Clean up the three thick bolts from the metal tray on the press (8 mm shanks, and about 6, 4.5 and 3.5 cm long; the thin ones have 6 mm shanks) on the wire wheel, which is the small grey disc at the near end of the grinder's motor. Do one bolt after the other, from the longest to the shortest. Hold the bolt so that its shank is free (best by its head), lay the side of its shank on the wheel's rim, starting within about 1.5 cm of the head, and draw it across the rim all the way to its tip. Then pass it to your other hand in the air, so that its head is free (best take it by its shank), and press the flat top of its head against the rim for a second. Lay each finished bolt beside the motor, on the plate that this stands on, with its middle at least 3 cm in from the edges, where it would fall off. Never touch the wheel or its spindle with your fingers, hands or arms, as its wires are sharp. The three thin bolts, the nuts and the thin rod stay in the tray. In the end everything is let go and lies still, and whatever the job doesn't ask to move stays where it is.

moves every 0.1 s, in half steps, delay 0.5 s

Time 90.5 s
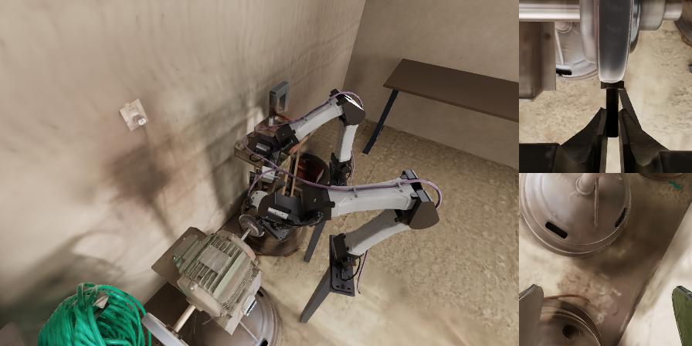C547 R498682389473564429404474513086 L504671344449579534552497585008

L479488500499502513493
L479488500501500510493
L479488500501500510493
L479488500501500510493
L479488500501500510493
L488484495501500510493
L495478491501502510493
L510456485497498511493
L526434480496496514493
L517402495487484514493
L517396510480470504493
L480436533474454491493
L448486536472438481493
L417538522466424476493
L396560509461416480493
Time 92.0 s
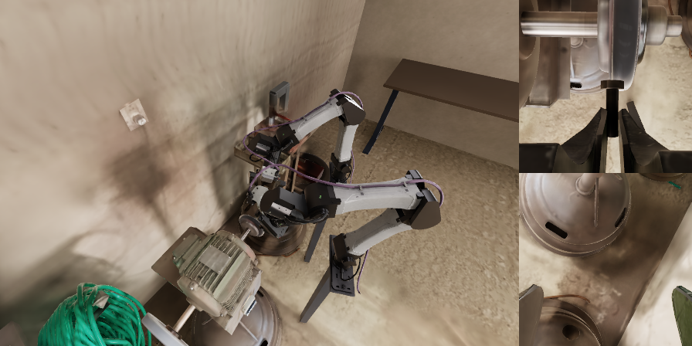C547 R498682389473564429404474513086 L500658343436570532550506586008

L391566492456414492493
L389556482456414504493
L401582460454416507493
L411610444452420507493
L433634426451426504493
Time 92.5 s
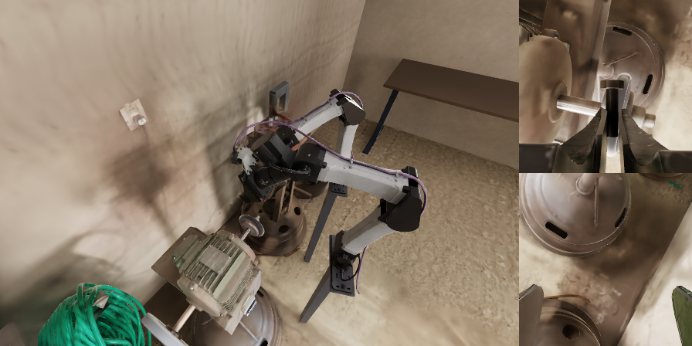C547 R498682389473564429404474513086 L480647360429570508529519594008

L444638420453430503493
L456622411459442503493
L464606404463454502493
L479584392470466498493
L486570392476476496493
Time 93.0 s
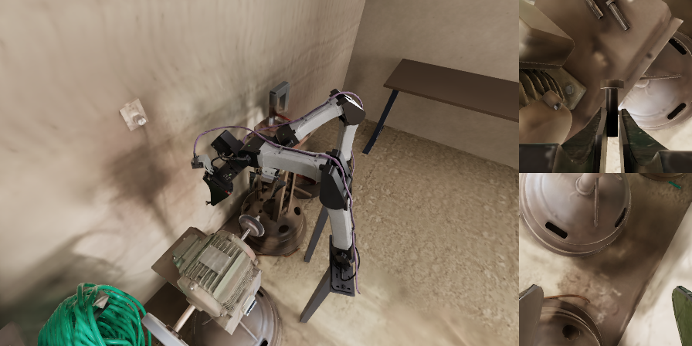C547 R498682389473564429404474513086 L452664363431562463486538591008

L502564412479484492493
L520574432479490483494
L536580452478494475493
L544580458477496471493
L549572461477496471493
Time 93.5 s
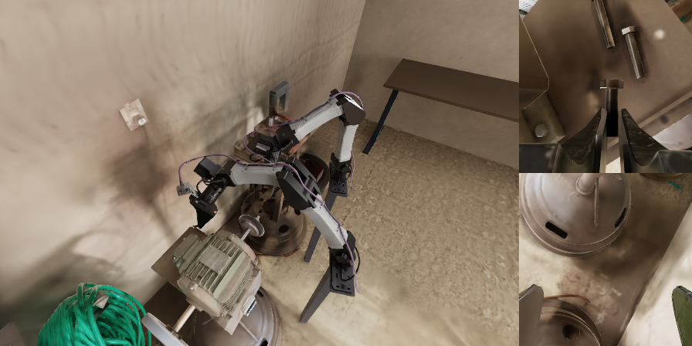C547 R498682389473564429404474513086 L438685353437551441460543581008

L551564460477496471493
L551556460479494471493
L553552460479494469493
L555550459479494469493
L555548459479494469493
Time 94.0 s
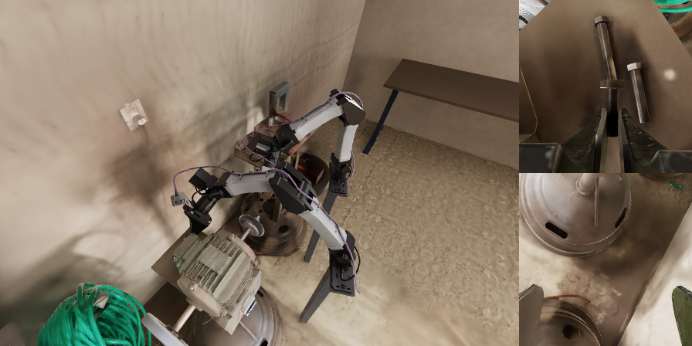C547 R498682388473564429404474513086 L435690350436548441457542580008

L555548459479494469493
L555548459479494469493
L552544462479494471493
L544534466482496472493
L536520473485498477493
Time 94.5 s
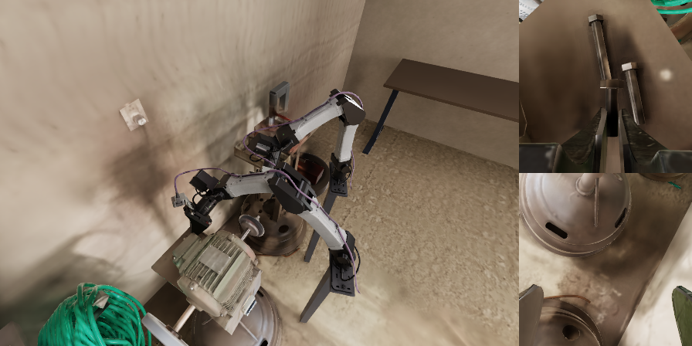C547 R498682388473564429404474513086 L434691350435548441457541580008

L528510482491498484493
L519504488495500489493
L513502496498500492493
L506498498
L502494501
